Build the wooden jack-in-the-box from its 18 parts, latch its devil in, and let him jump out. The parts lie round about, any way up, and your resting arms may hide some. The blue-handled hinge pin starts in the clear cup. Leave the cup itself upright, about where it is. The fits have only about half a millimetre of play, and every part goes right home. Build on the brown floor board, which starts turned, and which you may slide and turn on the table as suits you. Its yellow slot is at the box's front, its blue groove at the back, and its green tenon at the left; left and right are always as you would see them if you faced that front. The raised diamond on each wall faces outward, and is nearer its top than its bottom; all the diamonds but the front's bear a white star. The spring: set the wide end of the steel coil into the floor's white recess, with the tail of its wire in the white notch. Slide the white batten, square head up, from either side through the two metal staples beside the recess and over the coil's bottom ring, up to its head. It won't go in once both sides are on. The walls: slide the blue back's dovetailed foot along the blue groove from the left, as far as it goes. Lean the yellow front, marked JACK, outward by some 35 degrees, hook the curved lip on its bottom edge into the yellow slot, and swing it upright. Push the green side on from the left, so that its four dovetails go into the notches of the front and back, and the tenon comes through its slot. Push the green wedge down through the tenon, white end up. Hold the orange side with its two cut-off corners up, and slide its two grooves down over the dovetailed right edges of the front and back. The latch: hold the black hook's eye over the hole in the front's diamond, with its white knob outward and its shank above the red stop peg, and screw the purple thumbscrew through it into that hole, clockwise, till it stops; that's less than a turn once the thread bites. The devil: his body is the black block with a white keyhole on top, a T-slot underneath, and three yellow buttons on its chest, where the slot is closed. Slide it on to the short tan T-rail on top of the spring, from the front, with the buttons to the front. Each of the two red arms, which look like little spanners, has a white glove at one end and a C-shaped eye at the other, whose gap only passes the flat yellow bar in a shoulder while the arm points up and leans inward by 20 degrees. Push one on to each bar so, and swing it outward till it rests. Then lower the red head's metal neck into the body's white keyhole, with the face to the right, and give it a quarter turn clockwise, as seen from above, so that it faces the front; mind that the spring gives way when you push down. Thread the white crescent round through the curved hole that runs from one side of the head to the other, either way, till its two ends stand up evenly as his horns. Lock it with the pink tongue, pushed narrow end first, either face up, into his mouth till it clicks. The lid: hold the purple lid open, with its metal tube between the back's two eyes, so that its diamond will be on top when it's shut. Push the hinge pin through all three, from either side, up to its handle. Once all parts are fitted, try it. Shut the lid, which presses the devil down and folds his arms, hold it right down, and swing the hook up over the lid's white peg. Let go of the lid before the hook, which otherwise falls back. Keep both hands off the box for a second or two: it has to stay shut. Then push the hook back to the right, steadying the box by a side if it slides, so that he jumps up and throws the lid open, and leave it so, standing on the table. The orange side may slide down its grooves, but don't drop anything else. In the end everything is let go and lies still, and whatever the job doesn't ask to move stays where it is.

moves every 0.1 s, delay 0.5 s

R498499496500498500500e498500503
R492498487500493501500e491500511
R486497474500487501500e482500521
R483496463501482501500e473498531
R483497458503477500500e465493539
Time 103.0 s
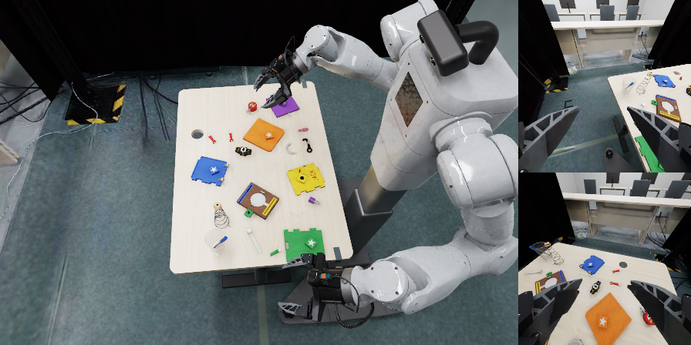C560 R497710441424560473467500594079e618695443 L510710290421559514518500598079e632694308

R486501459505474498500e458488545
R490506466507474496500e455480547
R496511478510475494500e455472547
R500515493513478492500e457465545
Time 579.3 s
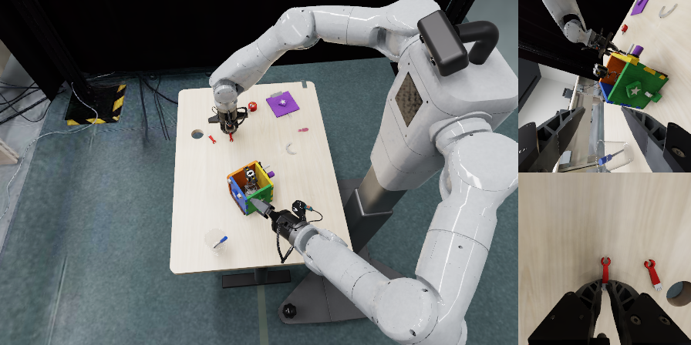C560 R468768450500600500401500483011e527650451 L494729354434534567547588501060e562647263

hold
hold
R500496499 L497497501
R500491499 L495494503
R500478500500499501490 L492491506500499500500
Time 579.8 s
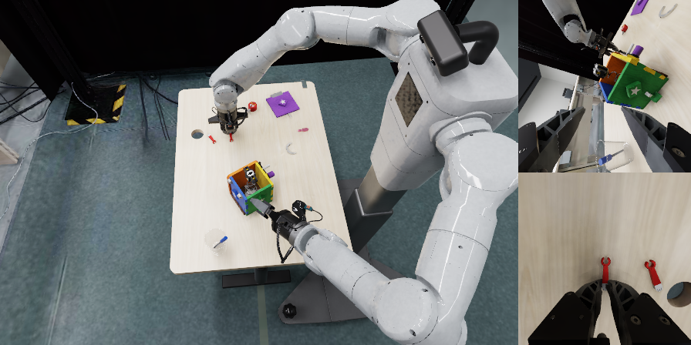C560 R468768450500600500401500483011e527650452 L494729354434534567547588501060e562647263

R500469502 L491490507
R499463500499497502490 L493491506
R499462499498495503490 L494493504
R500465499498496503490 L495495504
R500465499498496503490 L497496503
R501463498498494503490 L499498501
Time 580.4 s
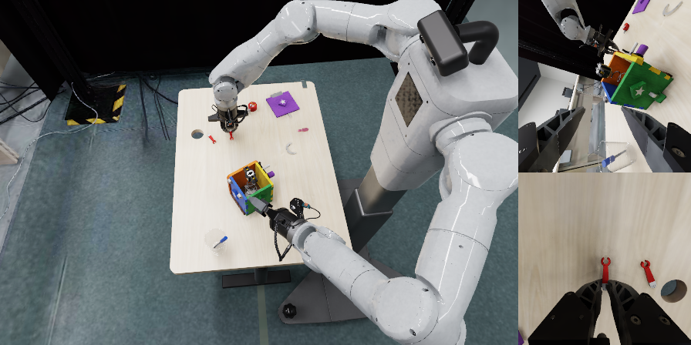C560 R468762449500600500402500482011e527645455 L492728355434535567547588501060e561647264

R500462498499494504490
R500475498499497503490
R501475498499497502490
R502470499499495502490
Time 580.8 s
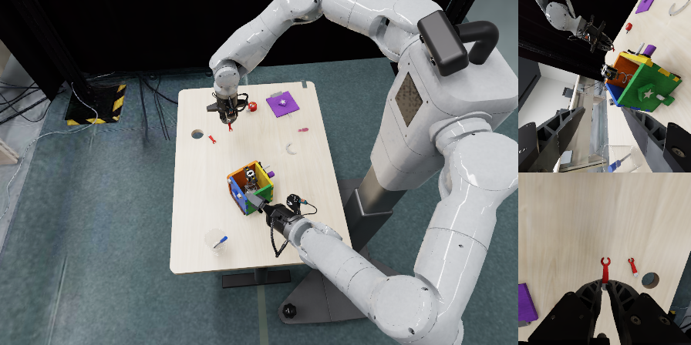C560 R468748448496600497403496477011e530633462 L490725356434534567547588501060e560646264

R500462498498494504490
R500476499499496503490
R501476498499496503490
R503470497499494503491
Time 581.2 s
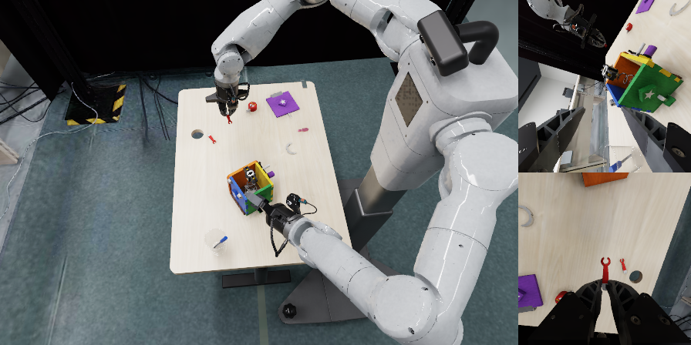C560 R468736447492600495405491470011e535625468 L490725357434534567547588501060e560646264

R501465496498494504490
R501470492498492506490
R504475489498489508490
R506485484497486510490
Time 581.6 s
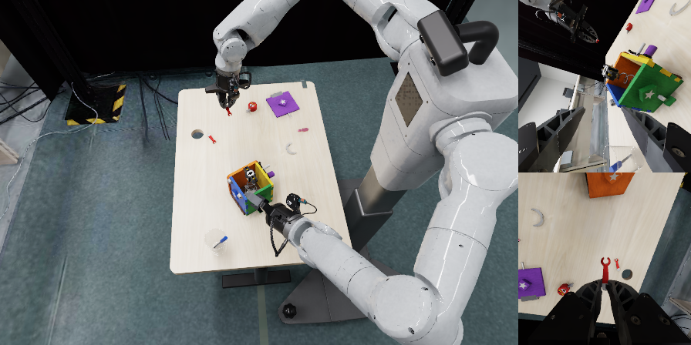C560 R468724446488599493408487464011e540619473 L490725357434534567547588501060e560646264

R507494481497485511490
R510500480498486510490
R510501480498486511490
R509501480499485511490
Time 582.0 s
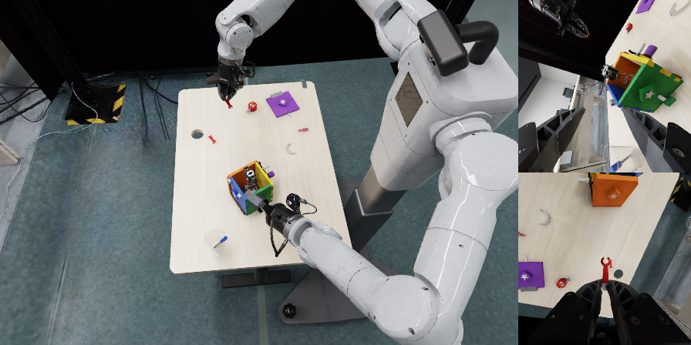C560 R469712444482598489413479455011e546615477 L490725357434534567547588501060e560646264

R510502480500486511490
R509501479500486512491
R510502479500487512490
R510502480501487512490
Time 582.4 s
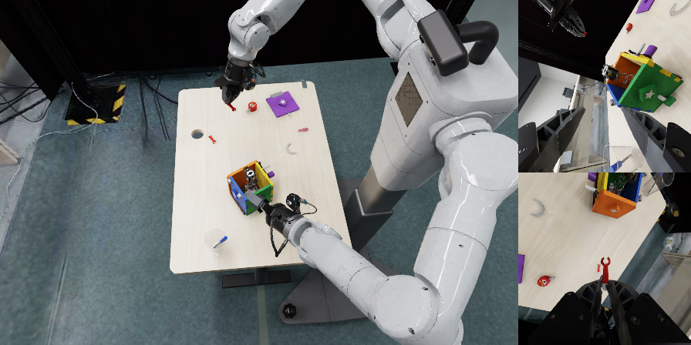C560 R471709436469593482429464439011e553615483 L490725357434534567547588501060e560646264

R510502480501487512491
R510502480501488512490
R510503480502488512491
R511503480503488512491
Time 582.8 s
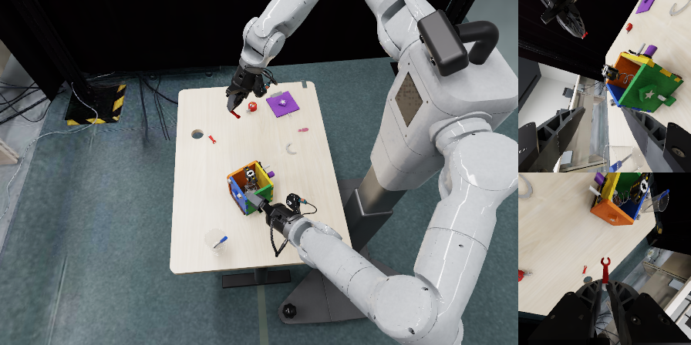C560 R473709428457586474451454426011e558618486 L490725357434534567547588501060e560646264

R511503480503489513491
R511504480503489513491
R511505480504489513491
R511504480505490513491
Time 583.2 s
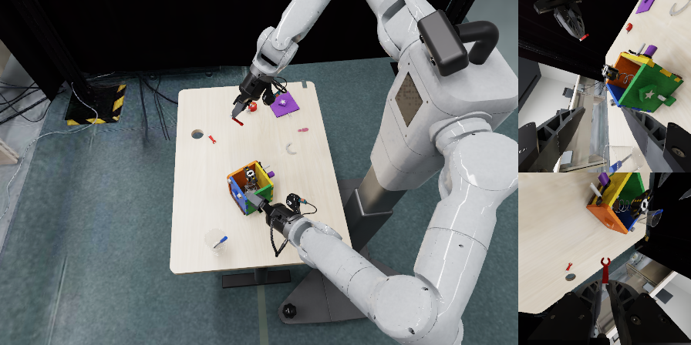C560 R475708419446577467476448418011e561621488 L490725357434534567547588501060e560646264

R511504479505490513491
R511505479505490513491
R512506480505491514491
R512506480506492514491
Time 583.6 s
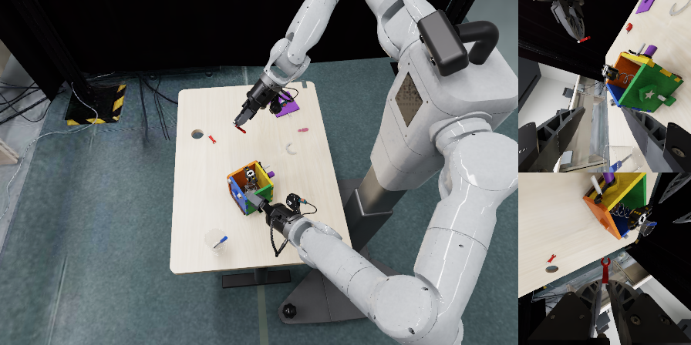C560 R478708411436566461501450413011e561622488 L490725357434534567547588501060e560646264

R512507480507492513491
R512506479507492514491
R511506479507492514491
R511506479507493514491
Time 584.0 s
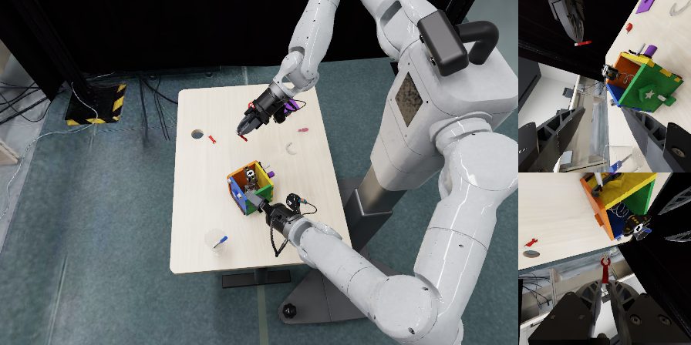C560 R480707403428554456523459412011e555622485 L490725357434534567547588501060e560646264

R510505480507494515491
R511506480507494515491e482523482
R510507480508495515491e487528486
R508506482507497515491
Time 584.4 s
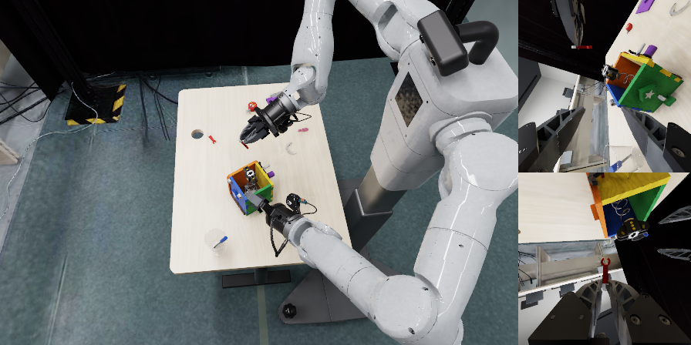C560 R483707395422540452541475412011e545624478 L490725357434534567547588501060e560646264

R509506482507496515491
R507507486508497515491
R505508489508498516491
R505509490507498515491e501531493
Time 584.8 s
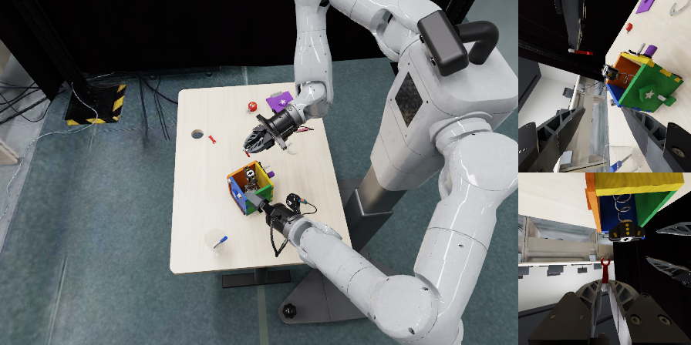C560 R486707387418526449552495414011e535630469 L490725357434534567547588501060e560646264

R505511492506499513491e506531499
R502508498503501507491
R501508499502500503491
R501506498502500502491e508513506
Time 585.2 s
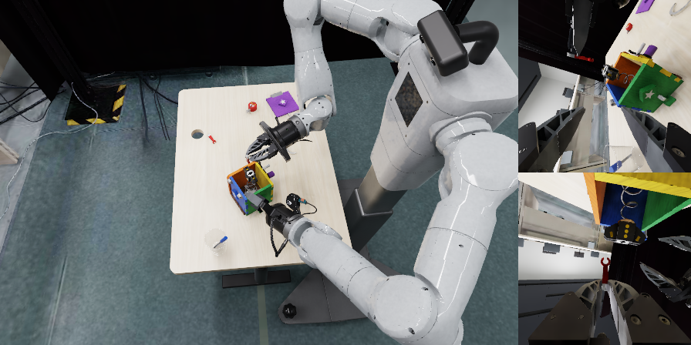C560 R488707381416512448554517417011e531640463 L490725357434534567547588501060e560646264

R501506499502500502491e511515509
R500506502501501502491
R500505501
R500505499
